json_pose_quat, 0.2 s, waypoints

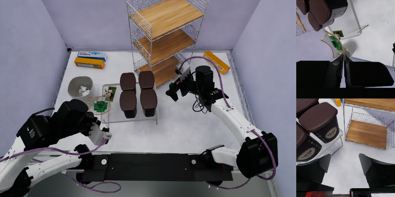R 328 -122 209, 59 69 -42, 76 -65 0, 91. L 140 230 288, 52 -35 -78, -67 41 -63, 1. Camera -156 -10 940, 49 2 -87, 0 -100 -2
{"right": {"position": [0.328, -0.122, 0.209], "rotation": [0.227, -0.766, -0.352, -0.487], "gripper": 0.091}, "left": {"position": [0.140, 0.230, 0.288], "rotation": [0.150, -0.457, 0.825, -0.297], "gripper": 0.001}}

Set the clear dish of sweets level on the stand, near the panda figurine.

{"right": {"position": [0.327, -0.121, 0.209], "rotation": [0.229, -0.762, -0.356, -0.490]}, "left": {"position": [0.159, 0.233, 0.239], "rotation": [0.133, -0.406, 0.848, -0.314], "gripper": 0.000}}
